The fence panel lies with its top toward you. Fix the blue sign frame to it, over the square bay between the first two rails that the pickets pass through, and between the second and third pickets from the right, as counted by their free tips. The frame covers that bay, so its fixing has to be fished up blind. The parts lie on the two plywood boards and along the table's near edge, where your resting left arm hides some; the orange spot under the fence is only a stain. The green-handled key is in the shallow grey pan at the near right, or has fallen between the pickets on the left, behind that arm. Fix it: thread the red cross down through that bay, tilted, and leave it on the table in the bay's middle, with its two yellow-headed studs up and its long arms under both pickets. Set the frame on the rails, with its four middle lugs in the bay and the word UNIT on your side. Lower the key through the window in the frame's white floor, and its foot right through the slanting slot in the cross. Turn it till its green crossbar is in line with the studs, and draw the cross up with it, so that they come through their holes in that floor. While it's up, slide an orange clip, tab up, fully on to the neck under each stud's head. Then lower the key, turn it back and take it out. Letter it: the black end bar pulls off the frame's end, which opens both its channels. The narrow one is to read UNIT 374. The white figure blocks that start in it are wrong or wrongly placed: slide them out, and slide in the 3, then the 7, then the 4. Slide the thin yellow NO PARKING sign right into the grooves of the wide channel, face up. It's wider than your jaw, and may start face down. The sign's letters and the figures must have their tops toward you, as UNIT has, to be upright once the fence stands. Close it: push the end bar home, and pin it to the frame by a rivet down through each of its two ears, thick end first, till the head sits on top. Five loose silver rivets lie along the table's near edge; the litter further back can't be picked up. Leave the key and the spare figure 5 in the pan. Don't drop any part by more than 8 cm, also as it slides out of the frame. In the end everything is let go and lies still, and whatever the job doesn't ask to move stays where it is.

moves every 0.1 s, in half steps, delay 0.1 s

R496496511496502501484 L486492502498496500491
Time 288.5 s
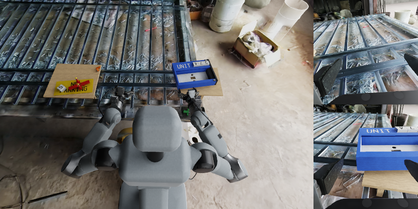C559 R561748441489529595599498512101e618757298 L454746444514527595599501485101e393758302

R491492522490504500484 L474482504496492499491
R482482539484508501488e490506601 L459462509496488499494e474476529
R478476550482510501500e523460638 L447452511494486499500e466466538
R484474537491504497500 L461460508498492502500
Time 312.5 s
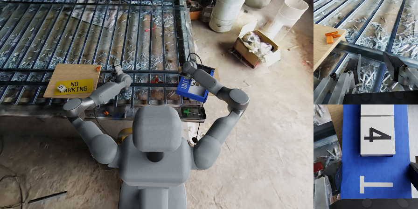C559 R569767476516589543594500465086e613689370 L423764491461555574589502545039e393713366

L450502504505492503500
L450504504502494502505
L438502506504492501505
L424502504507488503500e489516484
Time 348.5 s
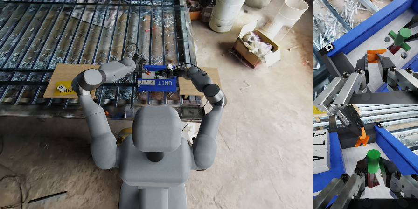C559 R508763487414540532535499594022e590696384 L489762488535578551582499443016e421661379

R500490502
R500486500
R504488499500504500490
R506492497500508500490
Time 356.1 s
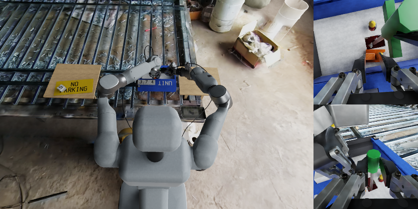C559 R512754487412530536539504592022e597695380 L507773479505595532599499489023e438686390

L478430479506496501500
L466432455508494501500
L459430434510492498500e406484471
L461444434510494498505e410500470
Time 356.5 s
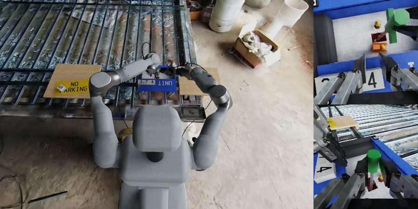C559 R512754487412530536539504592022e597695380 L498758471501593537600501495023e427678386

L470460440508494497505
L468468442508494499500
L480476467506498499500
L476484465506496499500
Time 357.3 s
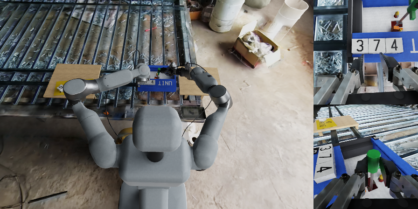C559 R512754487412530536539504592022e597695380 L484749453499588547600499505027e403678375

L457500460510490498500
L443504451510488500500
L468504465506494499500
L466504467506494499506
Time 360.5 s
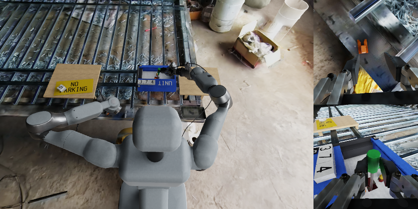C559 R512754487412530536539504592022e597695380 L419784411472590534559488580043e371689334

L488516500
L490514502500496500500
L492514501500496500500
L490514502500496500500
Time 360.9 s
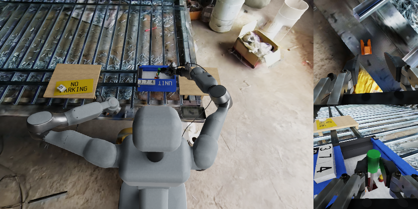C559 R512754487412530536539504592022e597695380 L417786410471590533557488581043e371689334

L492510501
L494504501
L496500503
L496500503
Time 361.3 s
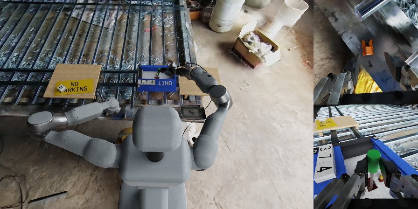C559 R512754487412530536539504592022e597695380 L416788410471590532556488582043e371689335

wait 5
L498504502499498504488
L496510503500498510488
L496518503499500518491
L494526501498500525500
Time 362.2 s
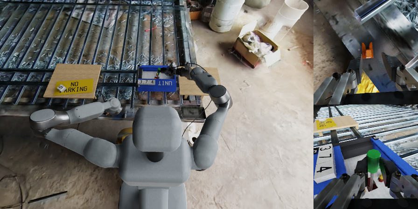C559 R512754487412530536539504592022e597695380 L415789411465588533555491583033e372689339

L494528503499502520492
L494526499498502512493
L493522497498500511495
L498514500499500508500
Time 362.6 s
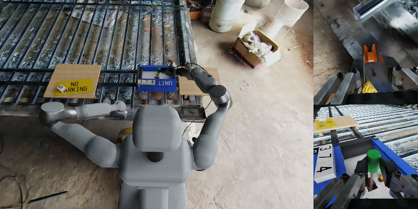C559 R512754487412530536539504592022e597695380 L414794412455583533556498583026e378690349

L498514500
L496514501
L496516501e506494509
L498514502e508492509
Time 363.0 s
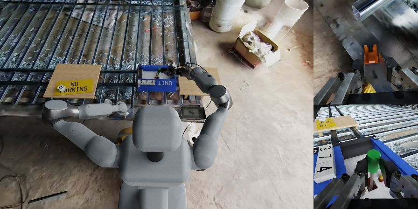C559 R512754487412530536539504592022e597695380 L413797412453582533556499583025e379690352

L496506501498500500475
L500500500500500500475
L500498500500500500485
L502500500500500500490
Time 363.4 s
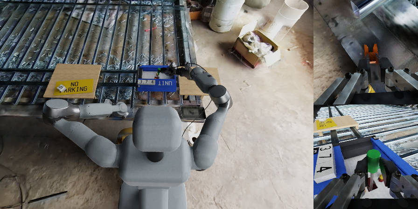C559 R512754487412530536539504592022e597695380 L412798413453582532556500583011e380689353

L502500500500500500490
L502500500500500500490
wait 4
L500490498
L500480500
L502464502
L502452502
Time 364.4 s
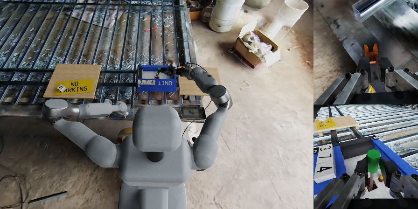C559 R512754487412530536539504592022e597695380 L412795412452582532556500583011e380688352

L510434511500506498490
L517420519502510498490
L532406535504516499490
L542404544502524500490e505452491
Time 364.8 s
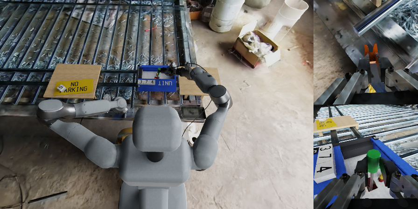C559 R512754487412530536539504592022e597695380 L414782414454582534560501580011e378683349

L552406554504528499490e508450497
L552412558506530499490
L559426561504534499490
L559438565504534499490
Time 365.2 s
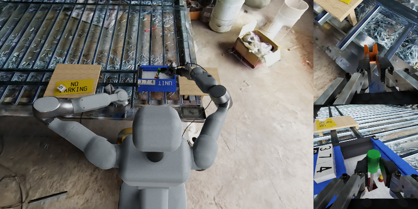C559 R512754487412530536539504592022e597695380 L426763426464582545578500563011e380675349

L555454562504530499490
L550466555502528500490
L542474546502524500490
L542474548502524498490
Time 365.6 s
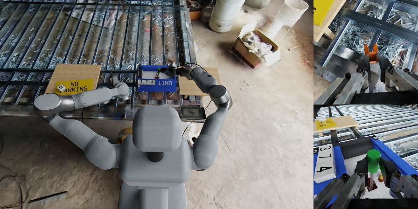C559 R512754487412530536539504592022e597695380 L436757436473581552588499547011e382672351

L547476551502528500490
L540476548504524499490
L540478546502524500490
L545478551502526500490
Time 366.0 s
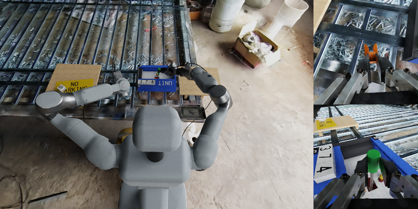C559 R512754487412530536539504592022e597695380 L445753445484581556596499529011e384671353

L540478548504524499490
L540484546502524500490
L545488549500526500490e511514520
L540488546502522500490e510516521
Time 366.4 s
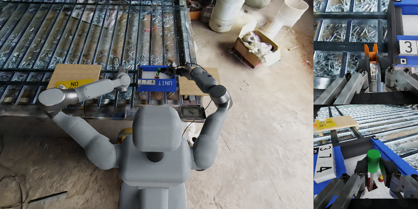C559 R512754487412530536539504592022e597695380 L455750454495580559600499509011e386670356

L542490548502524498490
L547492551502528500490
L536492547502522500490
L538494544500522500490
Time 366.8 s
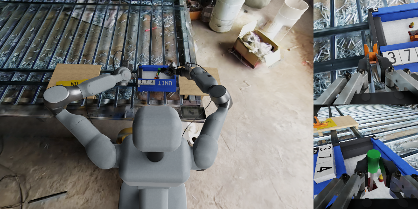C559 R512754487412530536539504592022e597695380 L465748464507580560600498490011e390671361

L545494549500526500490
L538494544502522500490
L534506545502522500490
L542518548500526500490e539486530
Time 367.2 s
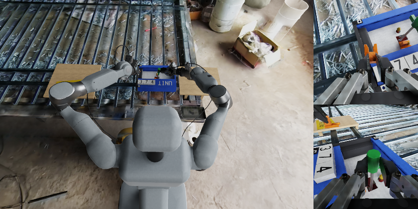C559 R512754487412530536539504592022e597695380 L474747473518579558596499472011e395671366

L531518540500518500490e541478526
L519524539502516502490
L523532539502518502490
L524542533498516502490
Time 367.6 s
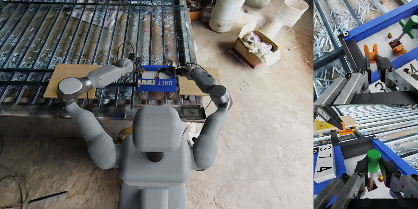C559 R512754487412530536539504592022e597695380 L483753481529578555589499455011e402669372

L511524518498508500490e533484517
L507518515500506500490e530478511
L505518519502508502490
L507522517500508502490
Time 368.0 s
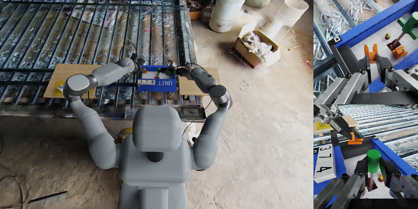C559 R512754487412530536539504592022e597695380 L486757484532579553586499449011e408669375

L506520513
L506514511500504500490e526486510
L508512509e526482508
L498510511500504502490
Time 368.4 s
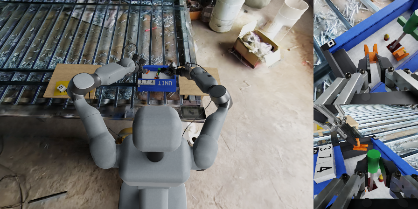C559 R512754487412530536539504592022e597695380 L488761487535579551584499446011e412669378

L502508510
L504510510500504500490
L505508505e519490505
L499504504e515488504
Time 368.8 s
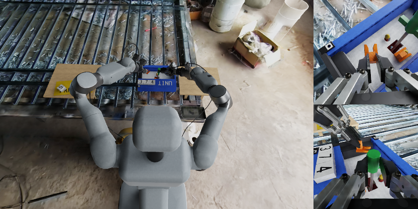C559 R512754487412530536539504592022e597695380 L490763488536579550582498443011e415669379

L494498503
L498496502
hold
hold
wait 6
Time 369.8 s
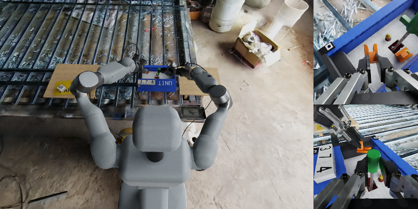C559 R512754487412530536539504592022e597695380 L489763488536579550582499443011e417668379

L504502501500506500490
L509506503500510500490
L511512504498518502490
L517516503498524502490
L518518509498528502490
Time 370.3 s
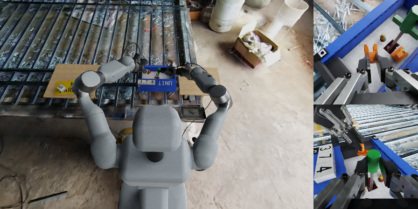C559 R512754487412530536539504592022e597695380 L492764488541579545575498434011e419669381

L522522511498534502490e549524526
L522524513498536502490
L519524515498534502490
L515526516498526502490
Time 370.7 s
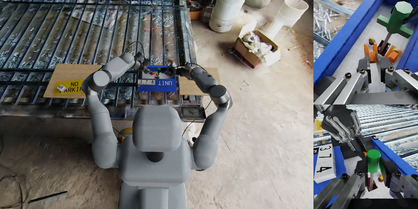C559 R512754487412530536539504592022e597695380 L499767488551580531555497416011e429674386

L511528516500520502490
L506532513500510502490
L502538512
L503528506e503534504
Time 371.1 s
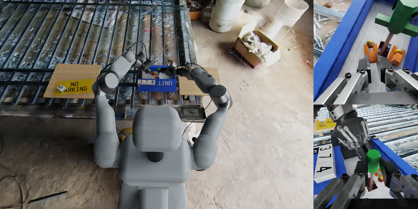C559 R512754487412530536539504592022e597695380 L502772491554580524544497410011e437682390

L504520501e498528502
L511504504
L507504507
L511504506
